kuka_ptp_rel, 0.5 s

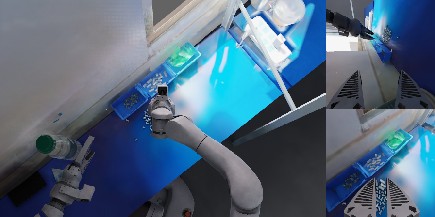R joints 42 -23 -103 -96 143 -25 -58, 570 75 100, 42 17 -89, 35 -94 -2, 33. L joints 150 78 -2 -165 43 71 35, 281 255 150, 93 0 -37, -37 2 -93, 119. Camera 271 -54 1393, 20 8 -98, 38 -93 0

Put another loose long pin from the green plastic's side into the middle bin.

R: PTP_REL {A1 2.42, A2 11.84, A3 -12.12, A4 1.85, A5 12.41, A6 30.80, A7 -2.79}
R: GRIP(32.6)
